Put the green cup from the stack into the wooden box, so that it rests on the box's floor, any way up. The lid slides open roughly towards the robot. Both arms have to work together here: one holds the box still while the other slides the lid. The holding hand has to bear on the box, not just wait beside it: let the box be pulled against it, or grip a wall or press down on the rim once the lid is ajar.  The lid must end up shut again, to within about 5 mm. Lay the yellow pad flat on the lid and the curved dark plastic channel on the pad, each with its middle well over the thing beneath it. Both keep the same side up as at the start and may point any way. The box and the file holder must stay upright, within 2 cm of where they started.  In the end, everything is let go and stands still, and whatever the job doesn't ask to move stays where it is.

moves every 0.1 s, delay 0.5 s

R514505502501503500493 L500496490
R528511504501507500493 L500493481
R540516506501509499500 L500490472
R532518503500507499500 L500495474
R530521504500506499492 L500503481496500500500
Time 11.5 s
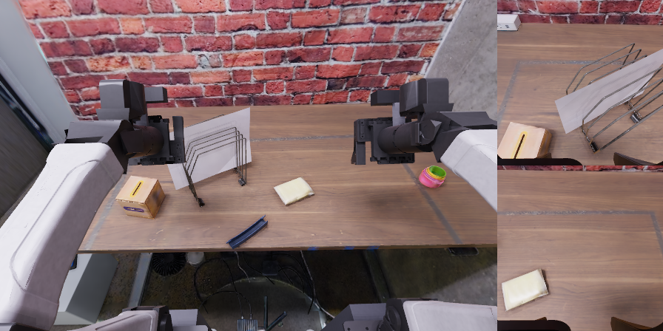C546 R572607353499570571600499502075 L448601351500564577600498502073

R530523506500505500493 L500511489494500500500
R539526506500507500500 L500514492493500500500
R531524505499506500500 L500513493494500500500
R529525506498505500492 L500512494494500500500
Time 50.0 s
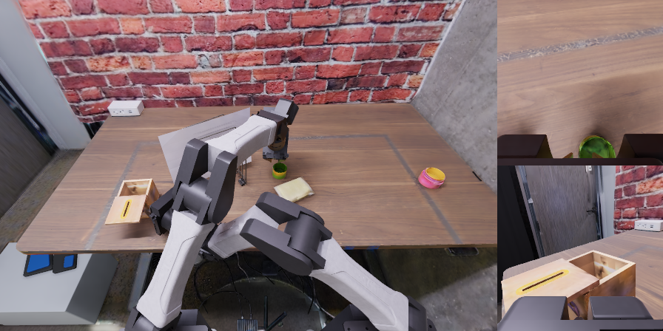C546 R420647343414499551551513585000 L519645391511581558599499483022

L500507500
L500505500
L500503500
hold
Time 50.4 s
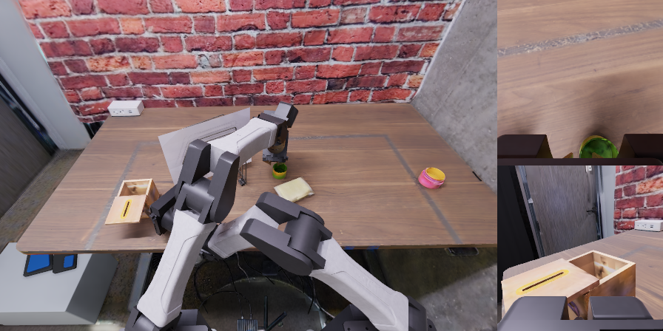C546 R420647343414499551551513585000 L519648390510582556599499483022

hold
hold
hold
L500501500500501501495
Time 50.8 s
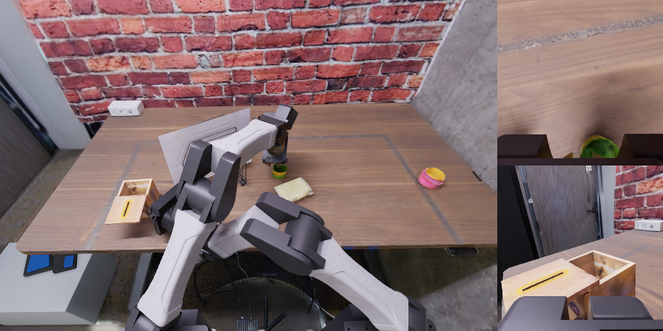C546 R420647343414499551551513585000 L519650390510583555599500483022

L500501500500501500495
L500500500500500500490
L500500500500500500493
L500500500500500500495
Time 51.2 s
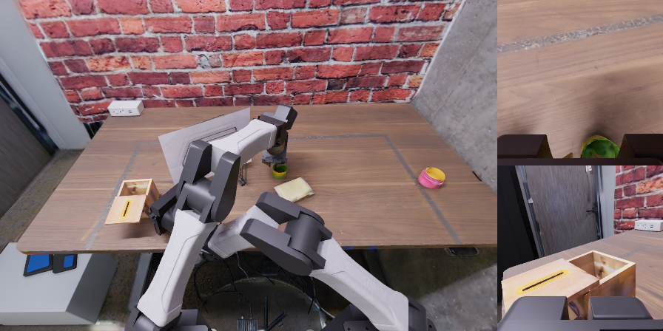C546 R420647343414499551551513585000 L519650390510583555598500482022

L500500500500500500496
L500500499500500500495
hold
hold
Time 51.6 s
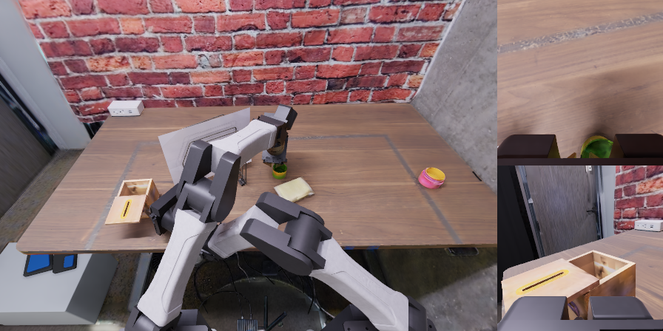C546 R420647343414499551551513585000 L519650391511583555598500481002

hold
L500488499500500500505
L500476498
L497463486499499501500
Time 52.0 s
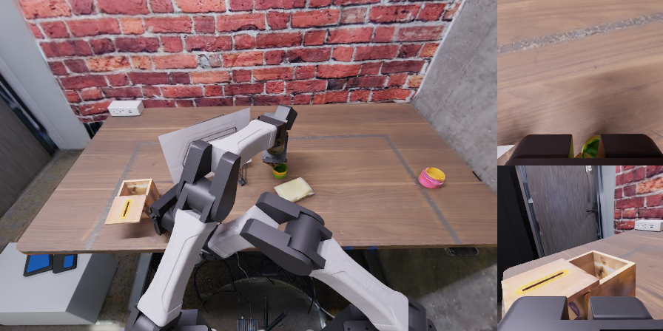C546 R420647343414499551551513585000 L519650391511583555598500481002

L495456473498497501500
L490455450496495503500
L487446436496493503500
L491452449499494502500
L492451450500494501500
L488456448499492502500
L480459435496490504500
